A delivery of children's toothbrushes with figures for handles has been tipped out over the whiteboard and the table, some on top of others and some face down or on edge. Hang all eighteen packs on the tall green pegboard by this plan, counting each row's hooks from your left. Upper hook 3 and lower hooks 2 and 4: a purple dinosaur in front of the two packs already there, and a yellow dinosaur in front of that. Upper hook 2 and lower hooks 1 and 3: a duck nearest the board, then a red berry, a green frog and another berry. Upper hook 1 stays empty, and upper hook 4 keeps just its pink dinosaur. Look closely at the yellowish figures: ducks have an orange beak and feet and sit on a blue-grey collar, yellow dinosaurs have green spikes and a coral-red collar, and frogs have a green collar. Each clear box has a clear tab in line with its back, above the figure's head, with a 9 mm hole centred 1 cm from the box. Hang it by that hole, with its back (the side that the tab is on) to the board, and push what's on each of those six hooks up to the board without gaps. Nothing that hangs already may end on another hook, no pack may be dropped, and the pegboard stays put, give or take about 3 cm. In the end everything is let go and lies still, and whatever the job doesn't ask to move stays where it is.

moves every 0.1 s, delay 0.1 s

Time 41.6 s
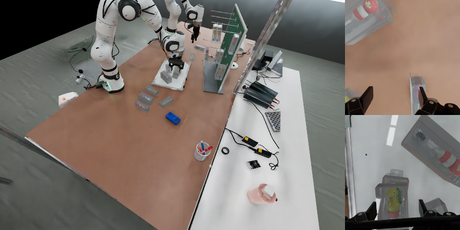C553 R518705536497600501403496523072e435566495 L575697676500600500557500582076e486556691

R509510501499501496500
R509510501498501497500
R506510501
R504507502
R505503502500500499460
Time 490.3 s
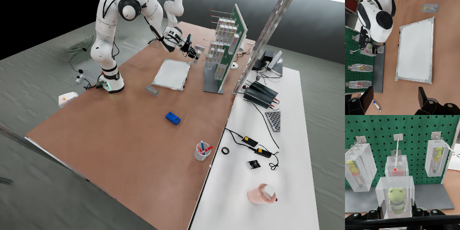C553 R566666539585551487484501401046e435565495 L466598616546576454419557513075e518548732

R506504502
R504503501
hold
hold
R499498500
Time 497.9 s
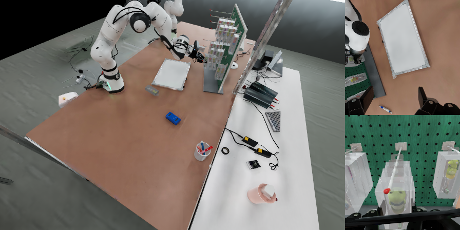C553 R587672536592537489489499401049e449580495 L472610616538586465432551552075e523549732

R471497507502502497519 L515528505514522501500
R467497507502502497506 L511521505511517501500
R458486503501501498500 L509519506509516501500
R453472498501501499500 L508517506508515501500
R449461495 L508518506508516502500e510504507
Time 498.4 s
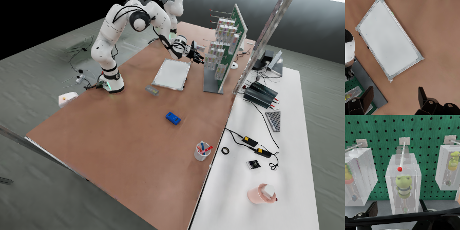C553 R582674540592537490489500401072e447578497 L478620616530591472446541574075e529550732

R457464492 L506512505506512502500e507503506
R457462489500503500500 L508512505506512501500
R457461487501503501500 L511513504506513501500
R456459486501503502500 L513515504507515501500
R462466487501503502500 L511512504506511501500
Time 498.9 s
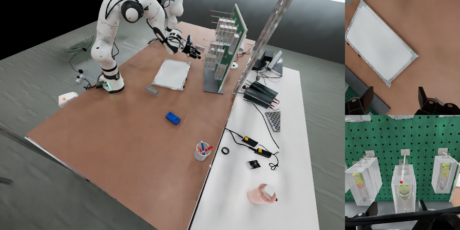C553 R572662541593536491490501401072e437567496 L481626617524594476459533585075e532551733

R460465486 L511512505506512502500
R458465485499503500500 L510513506506513502500
R455463484498502499500 L511515506507515502500
R460470485 L508512506505512502500
R468480486 L510515507507515502500
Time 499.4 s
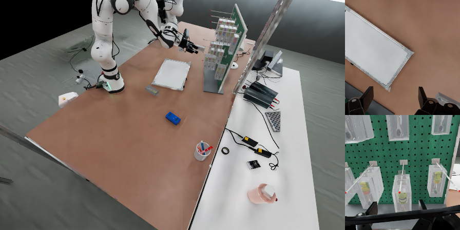C553 R563650540593534491490502401072e426559496 L486633618520596481472524593075e534552734

R476489487 L513519509508519502500
R482497489500503501500 L517525511510523503500
R486500490500503502500 L520528512511524503500
R487499490500503502500 L521529514511525504500
R488498491500503501500 L520528515510525504500
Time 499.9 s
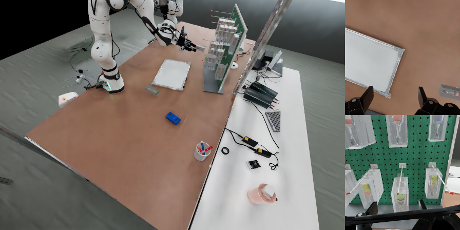C553 R559647539594534491490501401072e420556495 L493643621514598489496512599075e539553733

R489497492 L520527516510525504500e514507504
R491495493 L520526516509526503500e513506503
R495496495 L522526517509526503500
R498497497 L523526517509525503500
L525527517509525503500
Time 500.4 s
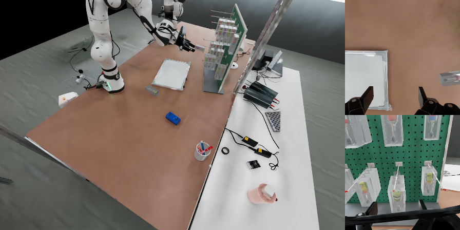C553 R555646536593535489488501401072e417554495 L501655626508600500528498596075e543555733

R502501501 L526527517509525503500
R503501501 L527526518509526503500
R503501501 L529526518508526502500
R503502501 L531527518508526502500
R502502502 L532527519508526501500
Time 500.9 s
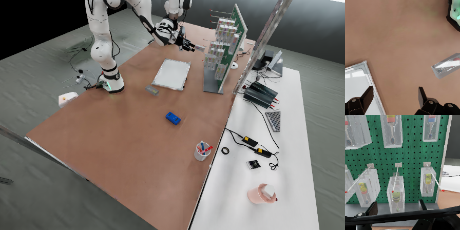C553 R555646536593534488488500401072e417554495 L510668634503599513557488581075e547557731

R502502502 L533527520508526502500
R502502502 L534527521508526502500
R502502502 L527518514505519500500e504502498
R502502501 L527517515506518501500e503501498
R502502501 L530519516506520501500
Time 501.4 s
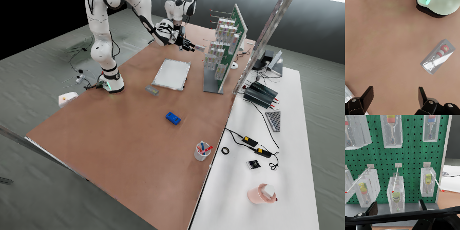C553 R555646536593534488487500401072e417554495 L518679643501597523579486560075e550558730

R502502501 L528515511504516499500
R502502501 L532519515505517500500
R502501502 L533522516506520500500
R502500502 L529517512505517499500
R502499502 L532520515505518501500
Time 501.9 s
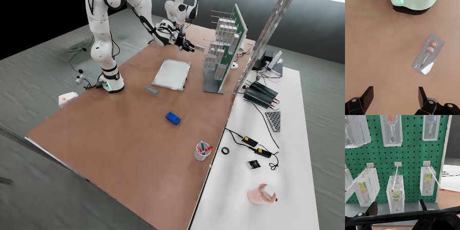C553 R555647536593534488487500401072e417554495 L525686650499596529591489541075e553560730

R502498502 L534521516505519501500
R502499502 L531517512504516500500
R502499501 L530517512504515500500
R501500501 L529516510503515500500
L528515509503515499500e515511497
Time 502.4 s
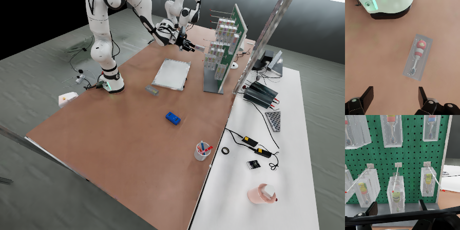C553 R556646536593534488487500401072e417554495 L530694657496594535597496522075e556562730

L526513507502513498500e519514499
L522511505501512499500
L517507502500511500500
L516505501500510501500e528526513
L515504501499509500500e531530517
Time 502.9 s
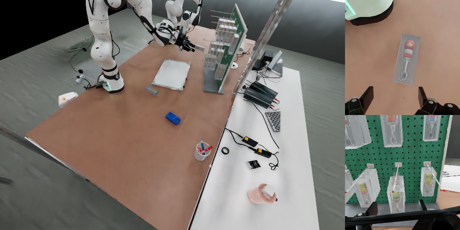C553 R556646536593534488487501401072e417554495 L535699661499592538600498507075e559565728

L514504500499508501500
L512504499498507502500
L513503499498506501500e530535519
L514501498499505499500e524529516
L512499496499503498500
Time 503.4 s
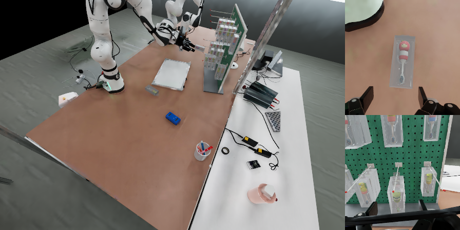C553 R556646536593534488487500401072e417554495 L536702664499592538600502498075e566571731

L511498494
L513497493499501497500
L516497493499500496500
L514497493499499496500
L511497494499499497500
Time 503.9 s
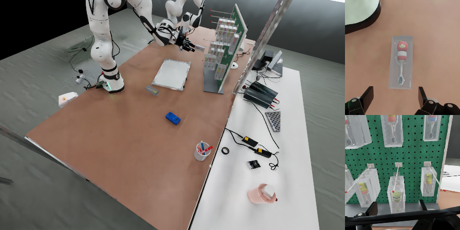C553 R556646536593534488487500401072e417554495 L537702663500592538600502495075e570575734

L506498496
L502498498
hold
hold
hold
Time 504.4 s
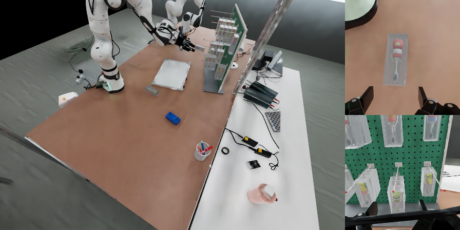C553 R556646536593534488487500401072e417554495 L539702662501593537600500496075e571577734

hold
L497511505500502500500
L495521510500503500500
L493526512500504500500e513515496
L491528513e515519498
L490525511
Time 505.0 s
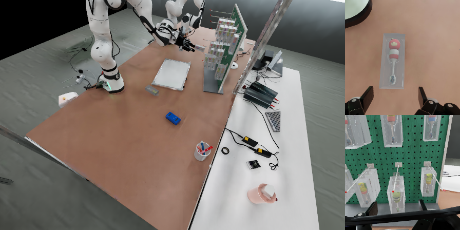C553 R556646536593534488487500401072e417554495 L540706664505592538600498493075e572578733

L490522510499500503500
L492518509499499503500
L494515508e510518507
L495514506e510517507
L494511505
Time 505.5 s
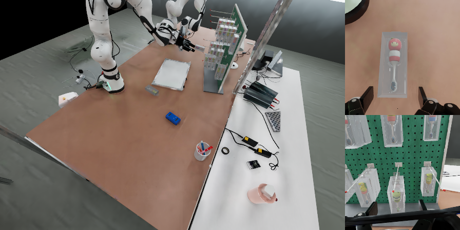C553 R556646536593534488487500401072e417554495 L539712666505593537600498492075e576583733

L493510506
L494510507
L496510508e507513505
L497508507e505511504
L496505506
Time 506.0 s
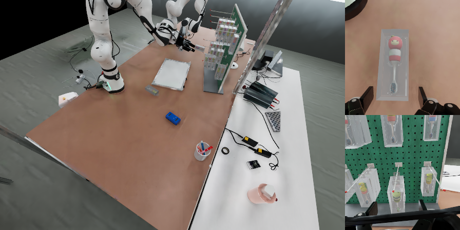C553 R556646536593534488487500401072e417554495 L539715667504593537600499492075e578588734

L495503505
L496503505
L497502505
L498502505
L498502505
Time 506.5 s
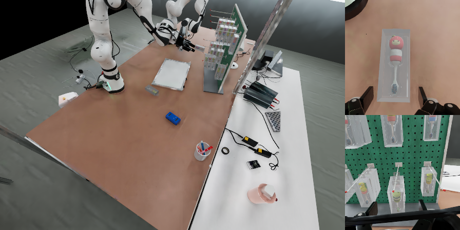C553 R556646536593534488487500401072e417554495 L538716667503593537600499493075e579590734

L498502504
L499501503500500501460
L499500501500500501460
L500500500500500501460
L500500500500500500460
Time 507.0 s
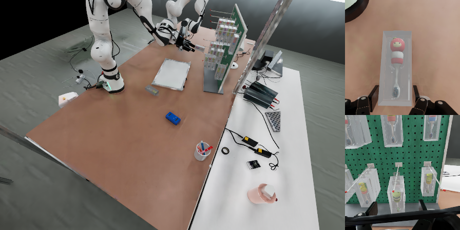C553 R556646536593534488487500401072e417554495 L538717668503593537600500492053e580590735

L500500500500500501460
L500500500500500501460
L500500500500500501460
L500500500500500501460
hold
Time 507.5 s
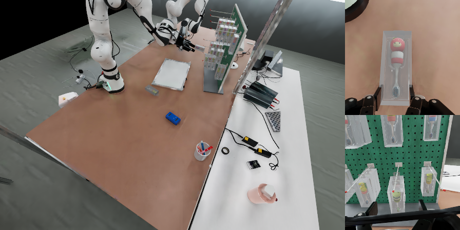C553 R556646536593534488487500401072e417554495 L538717668503593537600500492046e579589735

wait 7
L500485500
L500470500
L494455494500496499490
L490447489501491496490e492492512
L484453483501485493490e496492495
L479461477501480491490
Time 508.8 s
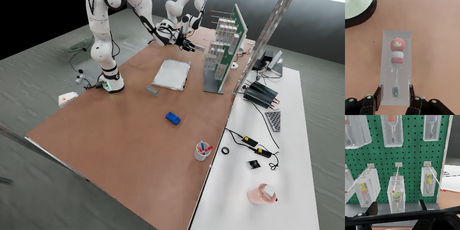C553 R556646536593534488487500401072e417554495 L537706665502593536600499498046e577587739

L476470472502477491490
L476474469502476490490
L478477467502475490490
L480478466502475489490
L482479467501475488490
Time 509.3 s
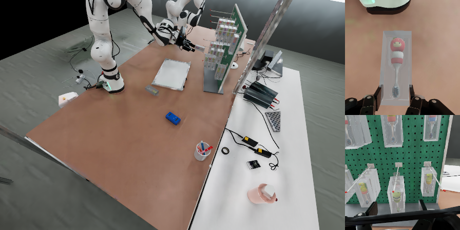C553 R556646536593534488488500401072e417554495 L529697656500594534596490527046e577585732

L485481468500476486490
L487483468498476485490
L488485469496477484490
L489486469495477483490
L490487471494478483490
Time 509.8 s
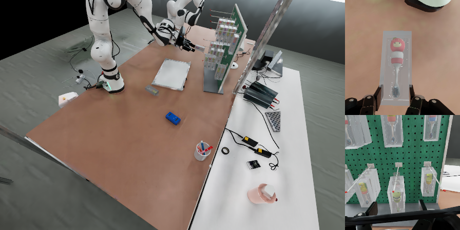C553 R556646536593534488488500401072e417554495 L523693645500596530581482556046e576582723

L490488471494478482490
L491489471493478482490
L491489471492478482490
L492490471491479482490
L493490471490479483490
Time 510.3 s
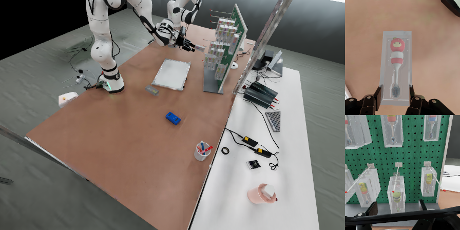C553 R556646536593534488488500401072e417554495 L518690636507598521558479579046e570575716

L494491471489479483490
L495492471488479483490e447458476
L495493470487480482490e445459476
L496494470486480482490
L496495470485481482490
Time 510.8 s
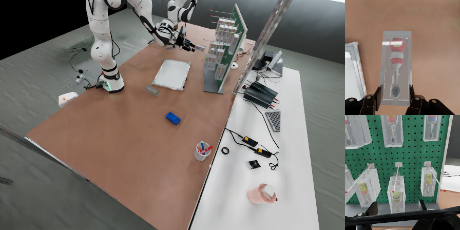C553 R556646536593534488488500401072e417554495 L515689628515598511530485594046e561566712

L497495469484481483490
L497495469483481484490
L498495469483481486490
L498496469482481487490
L497496469482480488490e433472484
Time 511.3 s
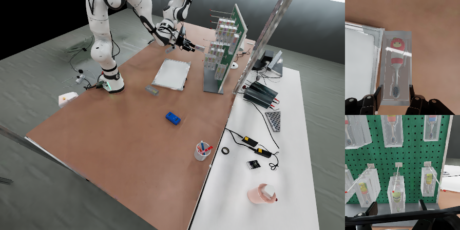C553 R556646536593534488488500401072e417554495 L513688621524597499502500600046e549559707

L497496469482480489490e429474485
L498496469482480491490
L498497469482481492490
L498497468482480494490e428482487
L498497468482480496490e428485487
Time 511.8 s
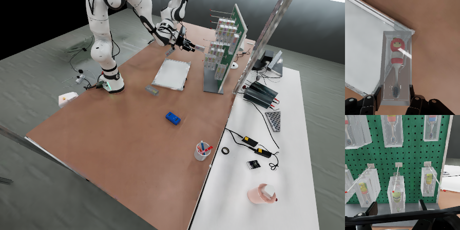C553 R556646536593534488488500401072e417554495 L511689613529595488475519595046e535553704

L499498468483480498490
L500499470484480500490
L501500471485479503490
L501500472486478505490
L500501473487478506490
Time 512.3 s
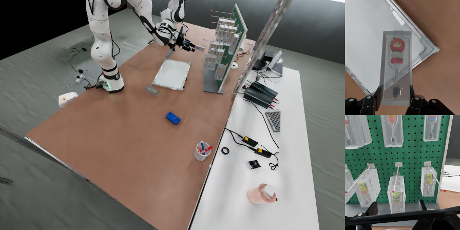C553 R556646536593534488488500401072e417554495 L510690606526594478449532580046e520550702

L500501474488479506490
L501504476489479506490e438505485
L502506478490479507490
L502509481491479510490
L502511483492479511490
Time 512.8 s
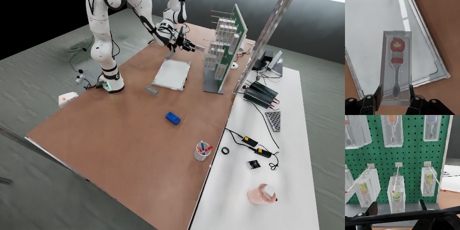C553 R556646536593534488488500401072e417554495 L510689598518595473425531558046e506550699

L501513484493480512490
L501515485494481512490
L500517486494481512490
L501520488495481512490
L501524490496481512490
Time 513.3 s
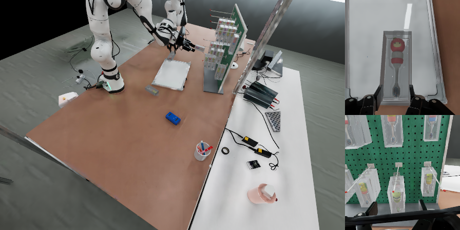C553 R556646536593534488488500401072e417554495 L511691592507594468407517531046e504551694

L500527491496481512490
L500533493497480511490
L499538494497480510490
L497544496499486507490
L494547497501492503490
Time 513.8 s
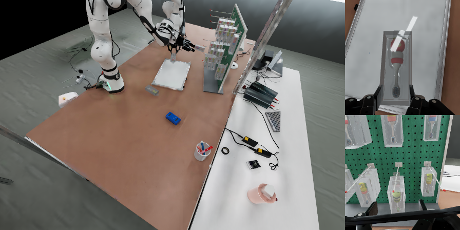C553 R556646536593534488488500401072e417554495 L513695590500592461400502505046e507553688

L493546498502497501490
L491538498
L489534498
L489531499
L490530499
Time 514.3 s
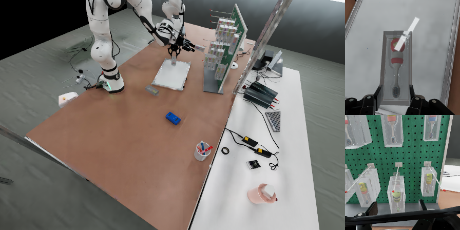C553 R556646536593534488488500401072e417554495 L514703589500592461400501501046e509557680

L490530500
L490531500
L490531500
L490530501
L490527501
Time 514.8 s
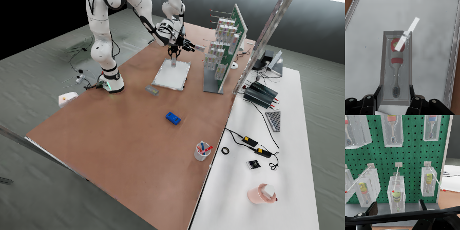C553 R556646536593534488488500401072e417554495 L514706589501592461400501501046e510559677

L490525501
L489522501
L489521501
L489520501
L489520502
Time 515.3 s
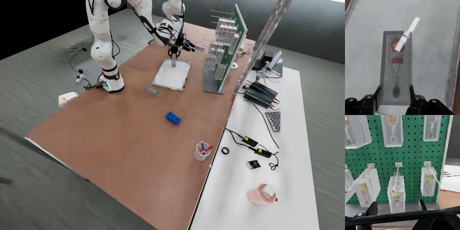C553 R556646536593534488488500401072e417554495 L514708589501592461400501500046e510561675

L490519502
L493516502
L497511501
L499504500
hold
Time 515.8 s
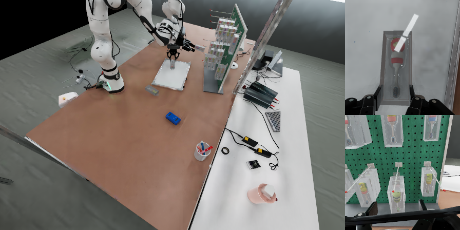C553 R556646536593534488488500401072e417554495 L511713589500593462400501502046e510564671

L499499503
L499499503
L499499503
L500499503
L501499503
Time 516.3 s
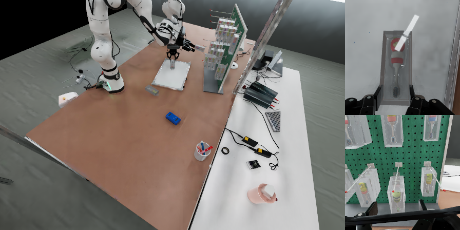C553 R556646536593534488488500401072e417554495 L511713588500592462400501501046e510564670

L501499503
L501498503
L501498503
L501498503
L501498503
L501498503
L501498503
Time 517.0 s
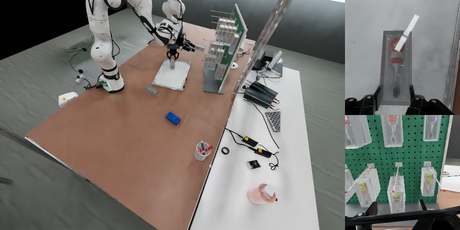C553 R556646536593534488488500401072e417554495 L511713588500593462400501501046e510564671

L500498502
L500498502
L500498502
L500498501
L499498501
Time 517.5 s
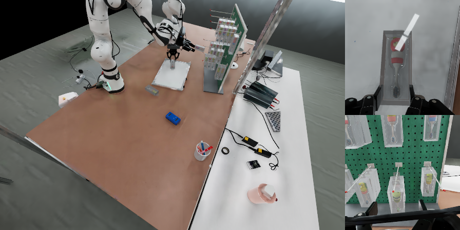C553 R556646536593534488488500401072e417554495 L511713589500593463400500500046e510564671

L499499501
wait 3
L499499498
L500499498
R487506507506502505500 L500499498500500500530
R475511513512504510500 L500499498500500500530
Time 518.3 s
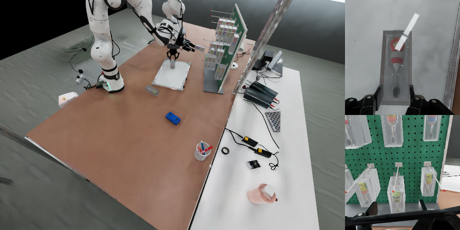C553 R556646537593535489488501401072e417554495 L511713590500593463400500501046e509563672

R470514515516506513500 L500485504500500500530
R471512516516508514500 L500471510500500500523
R476509513513508512500 L500464515500500501510
R480510512512508512500 L504457520501500501500
R482511512511509513500 L509455524503499502500
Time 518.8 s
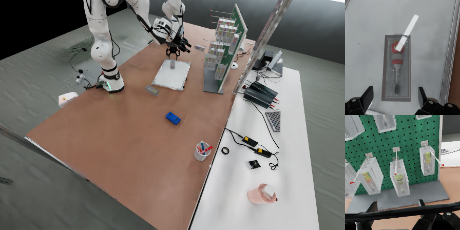C553 R547651541586549489479517404072e414553495 L511707590500593462400501501075e509559677

R484511511510508512500 L512460524503499502500
R485511512510509512500 L513460523503500502500
R484512513510509513500 L513460523
R486511512509508512500 L513465521
R486512513509509512500 L508462520499500500500
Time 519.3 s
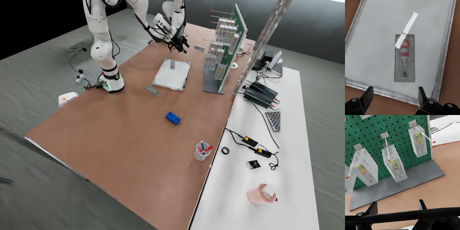C553 R541654544577563487464527411072e413553495 L516692598499594465400499501075e510551696

R486513513510510512500 L503458520497500499500
R487512512509509512500 L500460517496499498500
R486515513510511513500 L502471512497499499500
R484517514512513514500 L504482507
R483521516513515515500 L504492503
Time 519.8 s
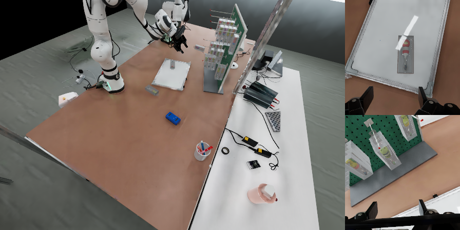C553 R537657548566574488448534422072e413553496 L516680603499593463400499500075e514547714

R482523517513515516500 L504498500
R482526518514515517500 L505500498
R482528519515515517500 L505499497
R483531520516515517500 L505499496
R483533521516515517500 L504499496
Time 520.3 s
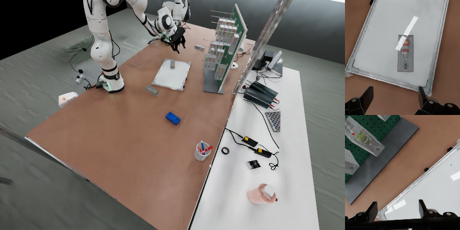C553 R529663553551586492428538442072e413553496 L516679605499593462400499500075e515547717

R482534523516515518500 L502499496
R482534525517514518500 L501499496
R481535528518514518500 L500499496
R481536529518514518500 L500500497
R481539531518514519500 L501501498
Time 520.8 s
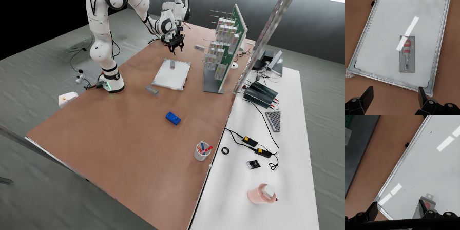C553 R522672559534594501411532467072e418555496 L517678604500593462400500500075e514547717

R481541533518514519500 L501502499
R482543534517513519500 L501502499
R485541534516512518500 L500502499
R489535531514510516500 L500502499
R494531529511509514500 L500502499
